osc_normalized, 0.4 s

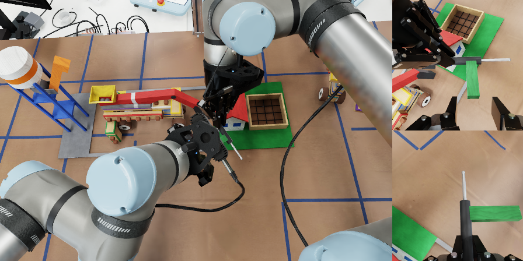R 482 -50 227, -47 1 -88, -57 76 32, 14. L 393 -7 270, 43 -32 -84, -83 -51 -23, 42. Camera 192 -19 828, 41 5 -91, 0 -100 -5

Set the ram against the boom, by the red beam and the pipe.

[-0.002, 0.000, -0.001, 0.000, 0.000, 0.000, 1.00, 0.010, -0.004, -0.013, -0.009, 0.001, 0.000, 0.04]
